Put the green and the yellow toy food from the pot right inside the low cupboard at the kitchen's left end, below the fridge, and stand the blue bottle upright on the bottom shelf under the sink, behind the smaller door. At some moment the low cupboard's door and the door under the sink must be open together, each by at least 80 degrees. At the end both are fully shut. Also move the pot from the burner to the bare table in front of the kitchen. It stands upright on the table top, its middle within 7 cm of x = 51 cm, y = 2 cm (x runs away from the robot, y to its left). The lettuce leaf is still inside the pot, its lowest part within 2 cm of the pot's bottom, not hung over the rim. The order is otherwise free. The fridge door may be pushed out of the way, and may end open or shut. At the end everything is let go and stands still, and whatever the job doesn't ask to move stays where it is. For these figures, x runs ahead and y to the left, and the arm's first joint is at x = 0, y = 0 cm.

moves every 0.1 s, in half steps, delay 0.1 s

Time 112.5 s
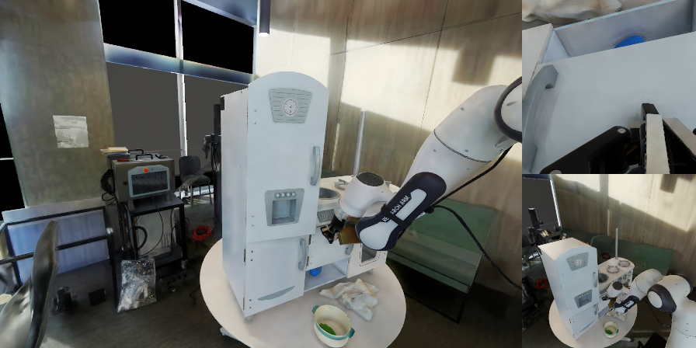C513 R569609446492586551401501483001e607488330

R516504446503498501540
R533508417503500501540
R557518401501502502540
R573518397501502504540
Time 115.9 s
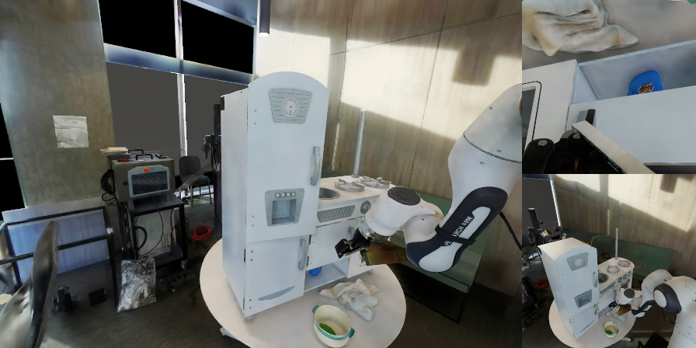C513 R582614430491585552401500483088e611485324

hold
hold
hold
hold
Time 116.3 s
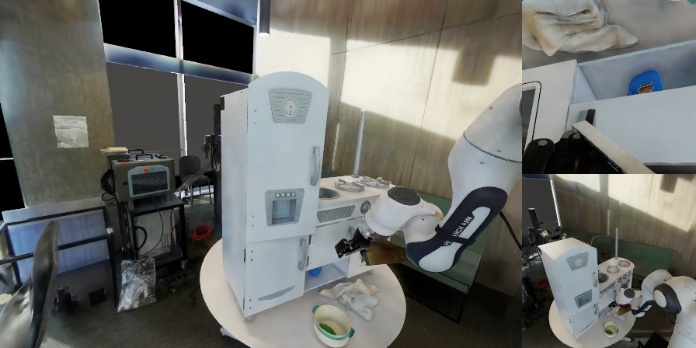C513 R582614430491585552401500483088e611485324

hold
hold
hold
hold
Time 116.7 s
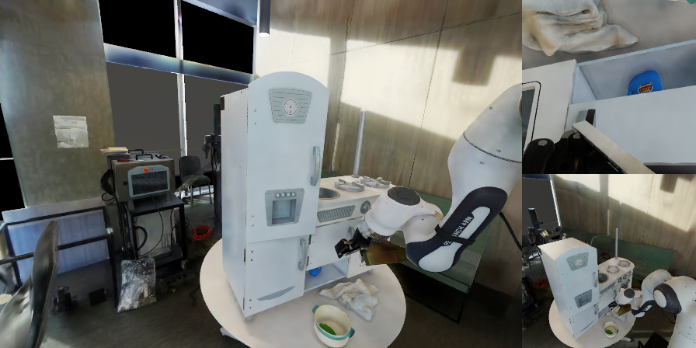C513 R582614430491585552401500483088e611485324

hold
hold
hold
hold
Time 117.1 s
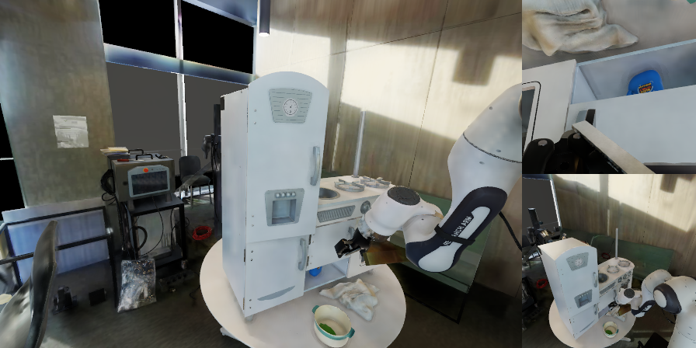C513 R582614430491585552401500483088e611485324

done
